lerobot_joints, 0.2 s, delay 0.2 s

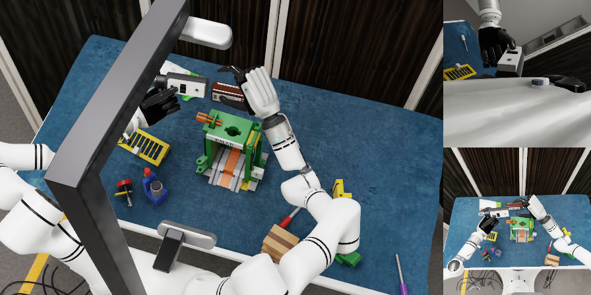R joints 52 -97 35 -58 -108 68 43, 481 11 377, -6 97 -23, 49 23 84, 60, tips -14 65 143, -27 139 142, -27 81 80, -45 84 77, -63 89 72. L joints -26 -80 -46 -115 26 38 -42, 477 129 333, 46 -64 62, 84 9 -54, 55, tips 12 66 143, 25 137 142, 30 85 81, 49 88 78, 67 93 74. Camera -295 -242 1502, 47 16 -87, 31 -95 0
{"right_j1.pos": 52.4, "right_j2.pos": -97.3, "right_j3.pos": 34.8, "right_j4.pos": -58.2, "right_j5.pos": -108.1, "right_j6.pos": 68.5, "right_j7.pos": 43.0, "right_grip.pos": 59, "right_thumb_x.pos": -14.5, "right_thumb_y.pos": 64.5, "right_thumb_z.pos": 143.1, "right_index_x.pos": -26.5, "right_index_y.pos": 138.8, "right_index_z.pos": 141.8, "right_middle_x.pos": -27.2, "right_middle_y.pos": 80.6, "right_middle_z.pos": 80.3, "right_ring_x.pos": -45.2, "right_ring_y.pos": 84.1, "right_ring_z.pos": 76.9, "right_little_x.pos": -63.2, "right_little_y.pos": 88.6, "right_little_z.pos": 71.8, "left_j1.pos": -26.1, "left_j2.pos": -80.3, "left_j3.pos": -46.2, "left_j4.pos": -115.3, "left_j5.pos": 26.1, "left_j6.pos": 38.0, "left_j7.pos": -41.6, "left_grip.pos": 53, "left_thumb_x.pos": 12.0, "left_thumb_y.pos": 66.0, "left_thumb_z.pos": 143.0, "left_index_x.pos": 24.8, "left_index_y.pos": 137.0, "left_index_z.pos": 141.7, "left_middle_x.pos": 30.4, "left_middle_y.pos": 85.3, "left_middle_z.pos": 81.1, "left_ring_x.pos": 48.8, "left_ring_y.pos": 88.4, "left_ring_z.pos": 78.5, "left_little_x.pos": 66.5, "left_little_y.pos": 93.2, "left_little_z.pos": 74.0}

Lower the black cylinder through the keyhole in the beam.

{"right_j1.pos": 52.5, "right_j2.pos": -97.4, "right_j3.pos": 34.7, "right_j4.pos": -58.3, "right_j5.pos": -108.1, "right_j6.pos": 68.5, "right_j7.pos": 43.0, "right_grip.pos": 66, "right_thumb_x.pos": -14.5, "right_thumb_y.pos": 65.2, "right_thumb_z.pos": 143.0, "right_index_x.pos": -26.5, "right_index_y.pos": 138.0, "right_index_z.pos": 141.7, "right_middle_x.pos": -27.2, "right_middle_y.pos": 80.6, "right_middle_z.pos": 80.3, "right_ring_x.pos": -45.2, "right_ring_y.pos": 84.1, "right_ring_z.pos": 76.9, "right_little_x.pos": -63.2, "right_little_y.pos": 88.6, "right_little_z.pos": 71.7, "left_j1.pos": -23.5, "left_j2.pos": -84.4, "left_j3.pos": -49.0, "left_j4.pos": -113.7, "left_j5.pos": 30.9, "left_j6.pos": 33.0, "left_j7.pos": -45.0, "left_grip.pos": 33, "left_thumb_x.pos": 12.0, "left_thumb_y.pos": 65.5, "left_thumb_z.pos": 143.1, "left_index_x.pos": 24.8, "left_index_y.pos": 137.4, "left_index_z.pos": 141.8, "left_middle_x.pos": 30.4, "left_middle_y.pos": 85.3, "left_middle_z.pos": 81.1, "left_ring_x.pos": 48.8, "left_ring_y.pos": 88.4, "left_ring_z.pos": 78.4, "left_little_x.pos": 66.5, "left_little_y.pos": 93.2, "left_little_z.pos": 74.0}
